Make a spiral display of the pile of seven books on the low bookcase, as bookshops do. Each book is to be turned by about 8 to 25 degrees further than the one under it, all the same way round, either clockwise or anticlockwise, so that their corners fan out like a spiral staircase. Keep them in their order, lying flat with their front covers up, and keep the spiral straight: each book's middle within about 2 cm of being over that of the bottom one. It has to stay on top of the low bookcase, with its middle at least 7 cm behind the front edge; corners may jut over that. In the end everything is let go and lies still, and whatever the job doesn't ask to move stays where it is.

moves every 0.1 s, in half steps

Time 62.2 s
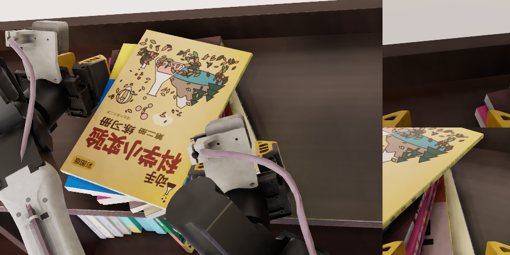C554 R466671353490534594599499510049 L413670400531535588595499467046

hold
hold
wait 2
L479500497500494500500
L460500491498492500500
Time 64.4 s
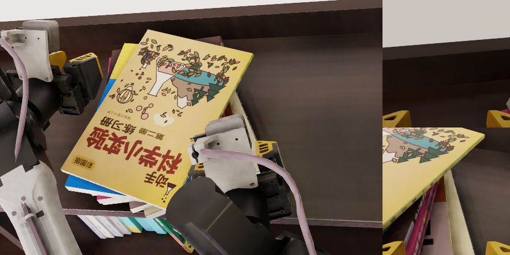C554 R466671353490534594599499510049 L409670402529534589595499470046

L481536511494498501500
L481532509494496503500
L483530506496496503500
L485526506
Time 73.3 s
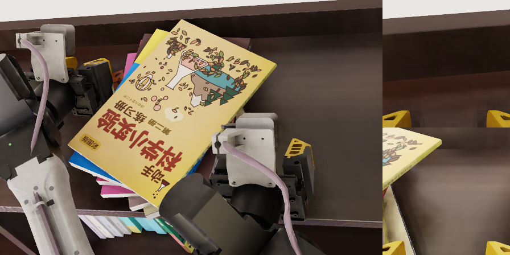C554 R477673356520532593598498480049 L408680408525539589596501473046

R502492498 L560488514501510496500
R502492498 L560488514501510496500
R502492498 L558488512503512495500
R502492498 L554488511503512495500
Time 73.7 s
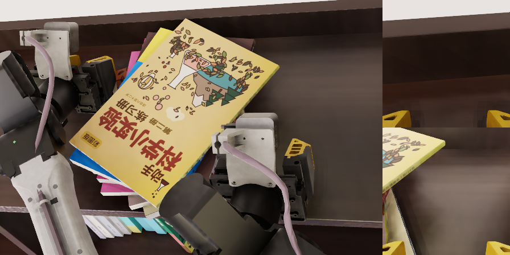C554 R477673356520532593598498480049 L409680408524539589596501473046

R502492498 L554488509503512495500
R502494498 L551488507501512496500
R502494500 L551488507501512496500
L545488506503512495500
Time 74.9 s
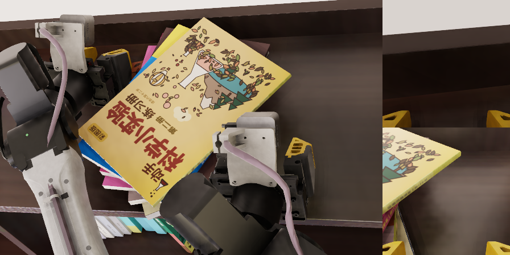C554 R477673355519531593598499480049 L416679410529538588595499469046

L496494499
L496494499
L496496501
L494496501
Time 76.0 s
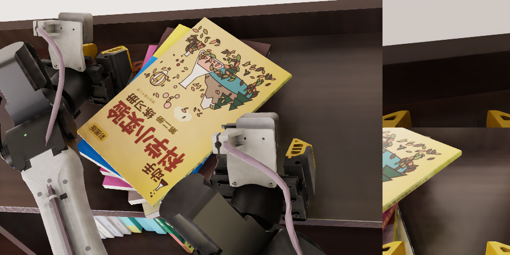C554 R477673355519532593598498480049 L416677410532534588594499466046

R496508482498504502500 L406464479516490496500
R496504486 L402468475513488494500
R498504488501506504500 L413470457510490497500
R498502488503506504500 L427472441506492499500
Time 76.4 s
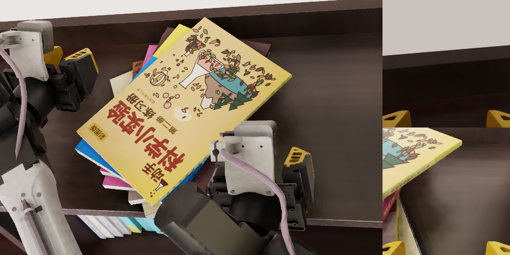C554 R476673353520533592598498480049 L404672406531527591595498468046

R496506488502506502500 L436476434502492500500
R496508486 L444464417503492504500
R498510486 L452450404505492505500
R498512488500506500500 L461448404507494507500
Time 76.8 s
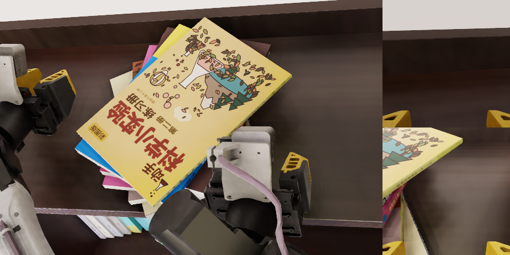C554 R475673351520533592598499479049 L398672398531527591595494469046

R501512490 L470448401505496509500
R501510494 L478456400503498508500
R500506498 L483462407501498508500
R500506498 L491460406501502510500
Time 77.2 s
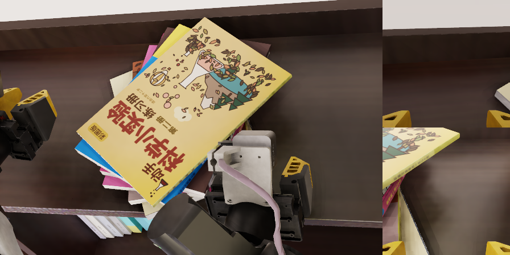C554 R476674350521533592598498478049 L395665383533526591594493468046

R500506498 L499460403502504512500
R500506498 L499460407504506514500
R500506500 L505462404504508514540
R500508500 L509468402504510516540
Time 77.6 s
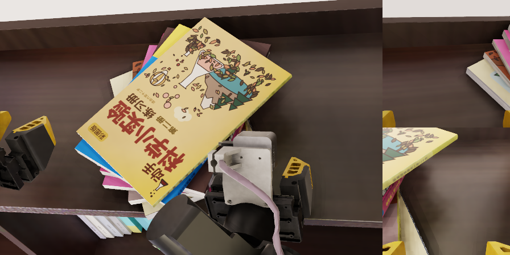C554 R476674350522533592597499477049 L397662370539529587592489463076

R498508500 L510466410506510517527
R498508500 L518460409511510523509
R498508500 L530460407513510524500
R498508502 L532464413513510524500
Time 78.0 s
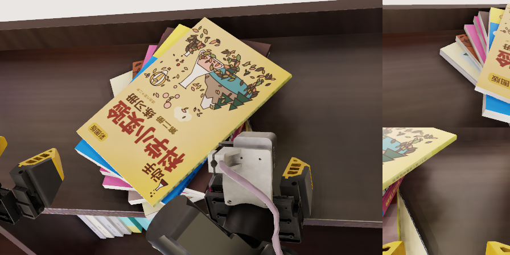C554 R476674350523532592597499476049 L400661359544531584590488458093

R498508502 L535474418511508521500
R498508502 L529490431508508517500
R498508502 L524502442506506515500
R498508502 L518504451506504515500
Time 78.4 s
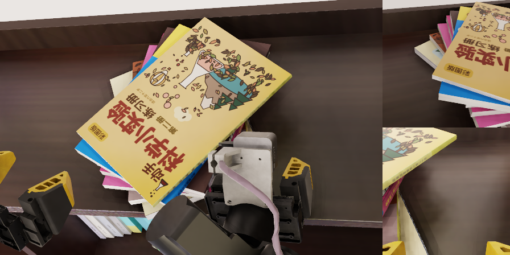C554 R476674350523533592597499476049 L407657349549530582587493451093

R498508502 L514504456504502514500
R498508502 L509500464504500512500
R498508502 L508502469504498512500
R498508502 L506504469501498510500
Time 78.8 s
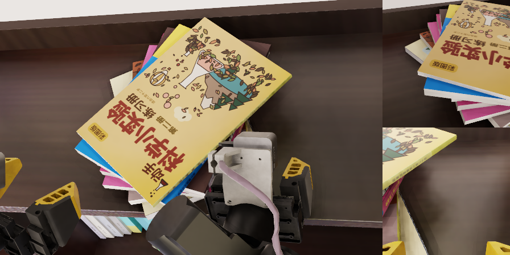C554 R476674350523533592597499476049 L410657345550530581586495449093

R498508502 L508504469499498508500
R498508502 L506502469501498508500
R498508502 L506500471501498510500
R498506500 L508500469501498510500
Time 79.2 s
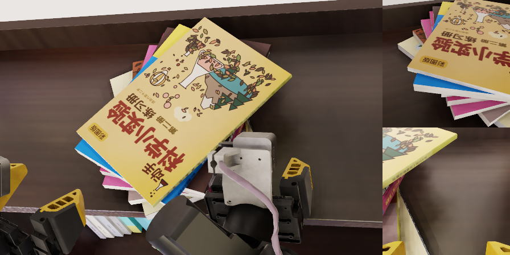C554 R476674350523533592597499476049 L412658343551530580585495448093

R500504500 L504500473501496510500
L499500478503496510500
L497502480501494508500
L496506482501494506500
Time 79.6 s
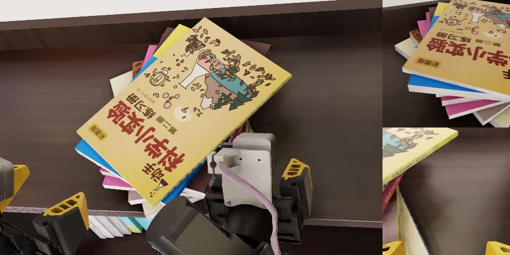C554 R476675350523533592597498476049 L413657342551530580585497447093

L494506483499494506500
L494504483499494504500
L496502486499496504500
L499504492
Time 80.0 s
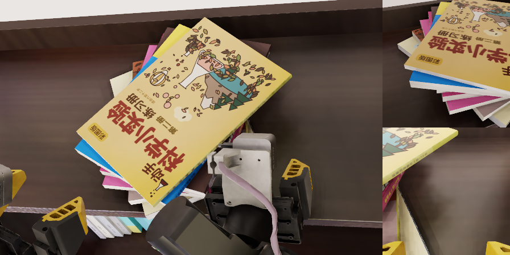C554 R476675350523533592597498476049 L412657340550530581586498449093

L497506496
L498506498
L498506500
hold
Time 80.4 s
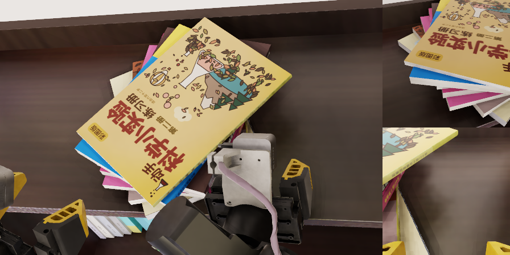C554 R476675350523533592597498476049 L412658340549532581586498449093

hold
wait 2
R488498498498494502500
R479498495498490502500
R473498492498488502500
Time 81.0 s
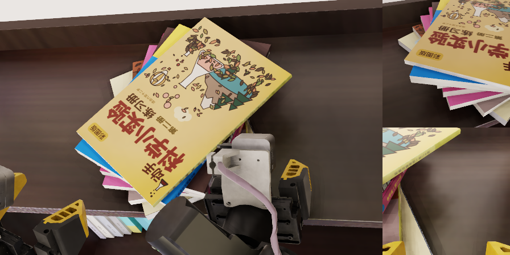C554 R475675350521534592597498478049 L412658340549532581586498449093

R475498493498490502500
R475496497498488502500
R476496501498486502500
R474494504498484502500
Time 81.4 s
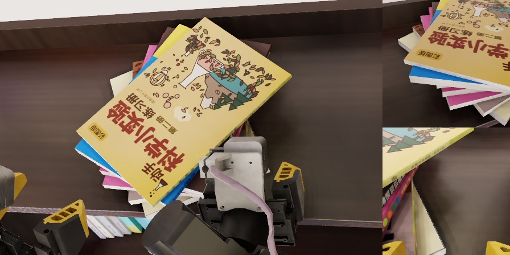C554 R472675349518534592598498482049 L412658340549532581586498449093

R476496503498486502500
R476498503496484503500
R472498504497482505500
R474498504497484505500
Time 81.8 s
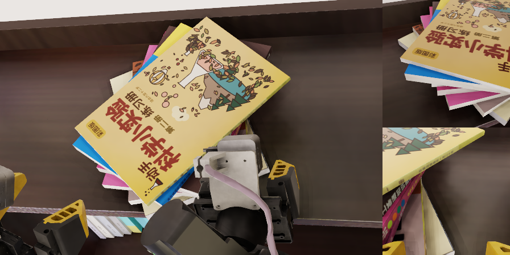C554 R471675350515534593599497485049 L412658340549532581586498449093

R480500501497488505500
R484500500499490504500
R484500502499490504500
R486500502497490505500
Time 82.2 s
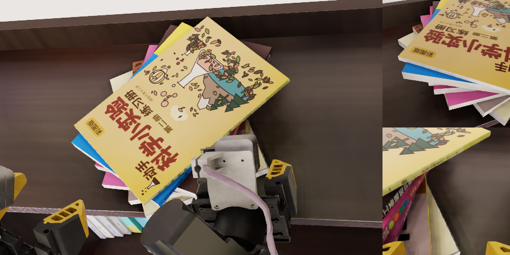C554 R470675350513534593599497487049 L412658340549532581586498449093

R488498500497492505500
R488496498499492504500
R492494499499494504500
R494496499
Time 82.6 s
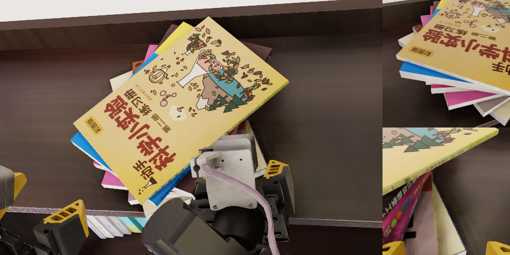C554 R469675350511536593599498489049 L412658340549532581586498449093

R498494498
R498494498
R500494498
R500494498
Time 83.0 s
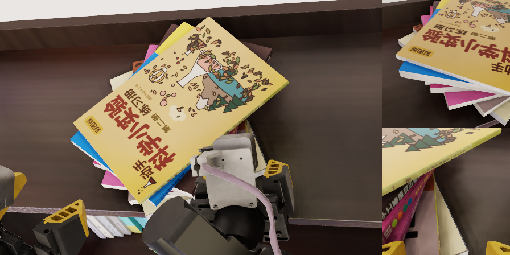C554 R469676350510536593600499490049 L412658340549532581586498449093

R500494498
R500494498
R500494498
R500494498
R500494498
R506488497506506499500
R514482496508512499500
R516476496512514498500
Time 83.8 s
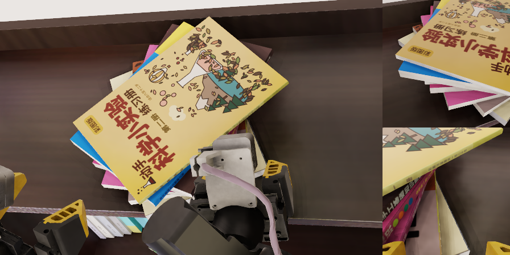C554 R468675350509536593600499491049 L412658340549532581586498449093

R516468496516516498500
R518472500514516498500
R520480501512514498500
R520482501510514499500
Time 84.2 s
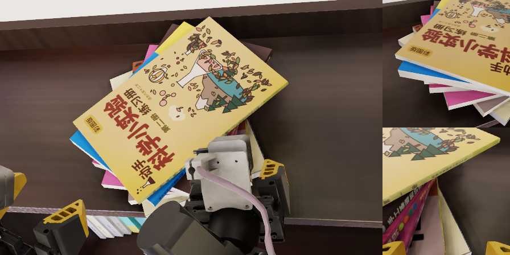C554 R468673350510533594599499490049 L412658340549532581586498449093

R520486501508514499500
R520490501506514497500
R520488501506512497500
R518490502506512499500
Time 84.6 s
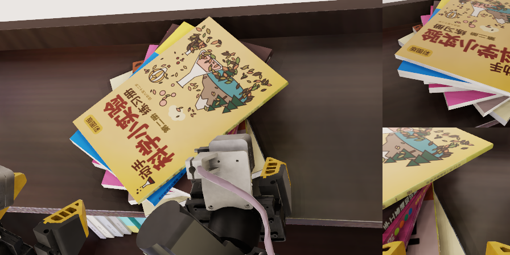C554 R469672350513532594599498487049 L412658340549532581586498449093

R514494502504508499500
R508496501504506499500
R504498501
hold
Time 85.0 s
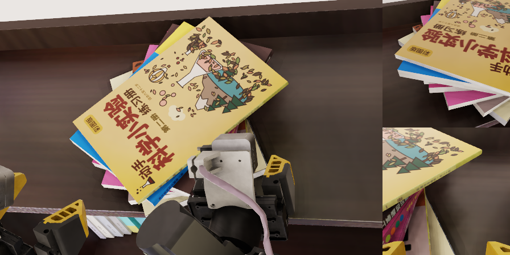C554 R470671350516529594599498484049 L412658340549532581586498449093

hold
R498504500
R500504500
R500504500
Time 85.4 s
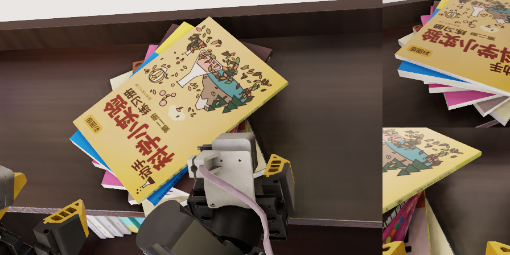C554 R470671350516529594599499484049 L412658340549532581586498449093

R500506500
R500506500
R500504500
hold
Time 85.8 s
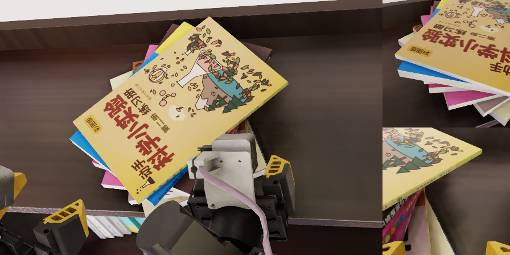C554 R470672350516529594599498484049 L412658340549532581586498449093

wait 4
R492498499498494502506
R484498500498490502506
R480496499498488500500
R478496499498488498500
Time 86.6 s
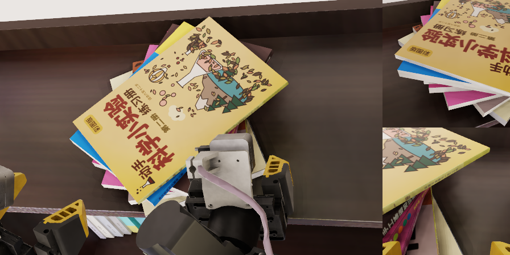C554 R469672350513530594599500486055 L412658340549532581586498449093

R476494499498486498500
R480494499500488498500
R482492498500490500516
R486494498500492498516
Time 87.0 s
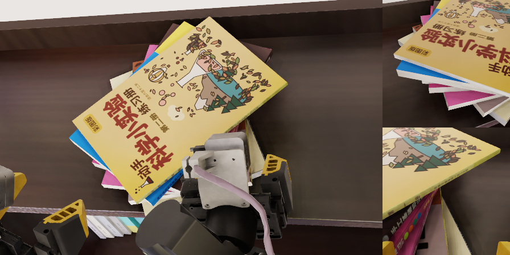C554 R467672350510530595599500490066 L412658340549532581586498449093

R488496498499492496522
R484498498499490496515
R482500500498490498516
R484502500498490498510
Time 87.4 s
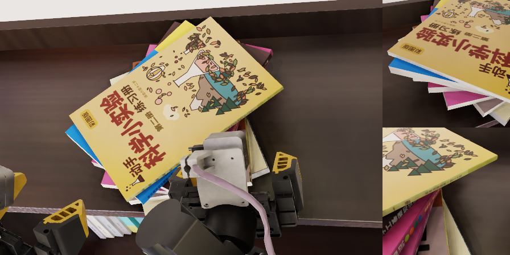C554 R467671350509530595600500491091 L412658340549532581586498449093

R484502500498490498505
R486502500498492498500
R486502500498492498500
R486502500498492498500
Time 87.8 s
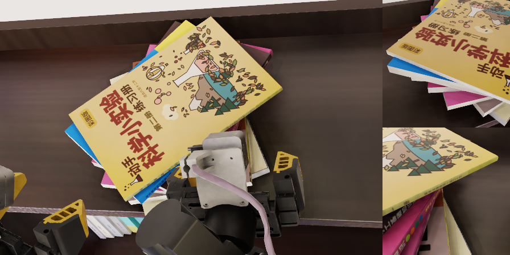C554 R466671350508530595600499492093 L412658340549532581586498449093

R488502500498492498500
R490500501498494498500
R492500501
R496498501
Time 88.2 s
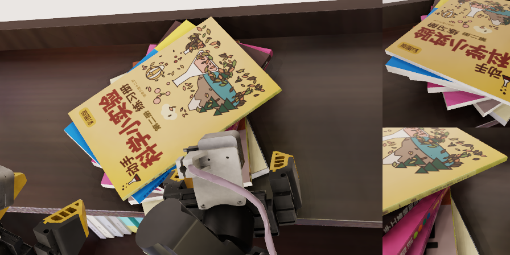C554 R465671350505531595600499495093 L412658340549532581586498449093

hold
hold
hold
R502504502
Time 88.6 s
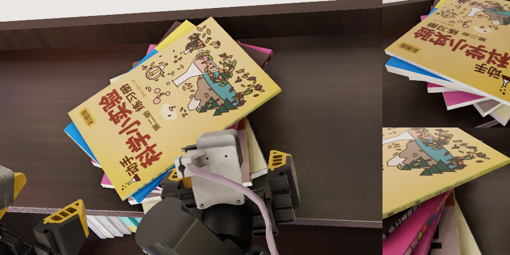C554 R465670350503531595600499497093 L412658340549532581586498449093

R502506502
R502508502
R502508502
R497508506500498498500
R491510509498494498500
R491510509498492498500
R487510510496488501500
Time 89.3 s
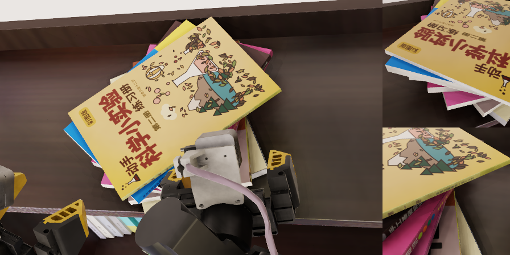C554 R464670350503531595600499497093 L412658340549532581586498449093

R484510512496486501500
R483510510496486501500
R487510508496488501500
R489510508496490501500
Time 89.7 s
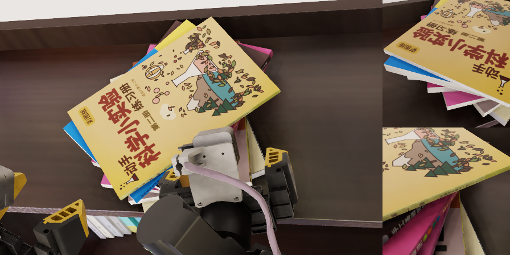C554 R463670351501532595600499500093 L412658340549532581586498449093

R491512505496492501500
R491510505496492501500
R491510505496492501500
R493510505498494500500
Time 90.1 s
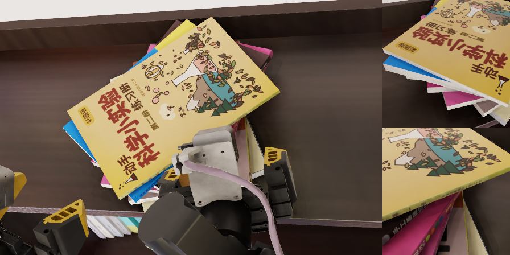C554 R463671351498533595600499502093 L412658340549532581586498449093

R494508503
R496510503
R502512502
R506510501
